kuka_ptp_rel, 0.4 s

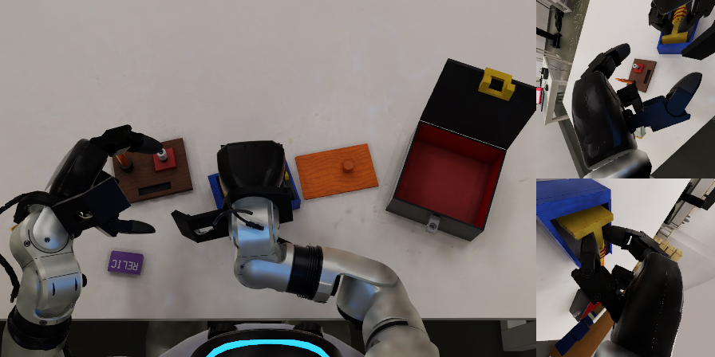R joints -34 -5 67 -2 -96 72 64, 286 26 53, 9 -2 -100, 96 26 9, 11, tips 6 76 128, 5 95 124, -40 44 61. L joints -2 39 12 -46 1 59 -39, 254 131 156, -1 -83 -56, -100 3 -3, 88, tips -10 -32 131, -11 -137 134, -41 -42 56. Camera 0 -15 874, 34 0 -94, -2 -100 -1

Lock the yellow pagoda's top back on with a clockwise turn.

R: PTP_REL {A1 1.69, A2 0.32, A3 0.23, A4 1.13, A5 2.77, A6 -0.07, A7 -4.59}
R: GRIP(0.0)
L: GRIP(93.9)
